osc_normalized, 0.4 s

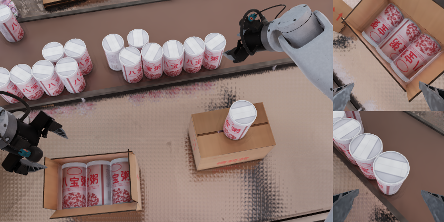R 621 -263 181, 46 39 -79, 67 -74 3, 77. L 371 252 259, -5 -39 -92, -66 71 -26, 81. Camera 91 34 1060, 38 -7 -92, -19 -98 0

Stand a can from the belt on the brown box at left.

[0.035, 0.020, -0.056, 0.016, 0.005, -0.071, -0.83, 0.002, 0.101, -0.009, 0.019, -0.025, -0.057, -0.99]
